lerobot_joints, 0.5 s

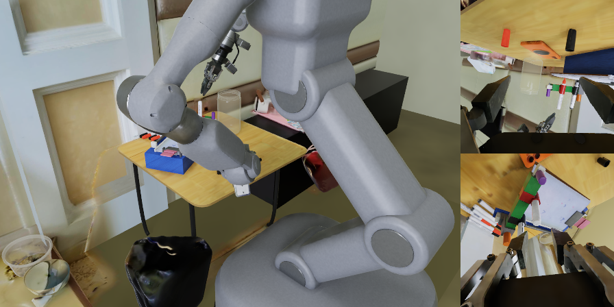R joints 9 42 -65 94 -118 41 19, 477 -62 236, 13 47 -87, -90 43 10, 34. L joints 62 -41 56 -95 152 26 29, 212 47 95, 69 -59 -42, 60 79 -13, 88. Camera -568 827 713, 62 -62 -48, -70 -71 0
{"right_j1.pos": 9.0, "right_j2.pos": 41.6, "right_j3.pos": -65.1, "right_j4.pos": 94.5, "right_j5.pos": -117.8, "right_j6.pos": 40.7, "right_j7.pos": 19.1, "right_grip.pos": 38, "left_j1.pos": 61.7, "left_j2.pos": -40.8, "left_j3.pos": 55.7, "left_j4.pos": -94.9, "left_j5.pos": 152.4, "left_j6.pos": 26.4, "left_j7.pos": 28.8, "left_grip.pos": 100}

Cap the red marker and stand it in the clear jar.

{"right_j1.pos": 8.2, "right_j2.pos": 45.1, "right_j3.pos": -66.2, "right_j4.pos": 90.8, "right_j5.pos": -118.0, "right_j6.pos": 40.6, "right_j7.pos": 19.2, "right_grip.pos": 39, "left_j1.pos": 61.7, "left_j2.pos": -40.8, "left_j3.pos": 55.7, "left_j4.pos": -94.9, "left_j5.pos": 152.4, "left_j6.pos": 26.4, "left_j7.pos": 28.8, "left_grip.pos": 100}
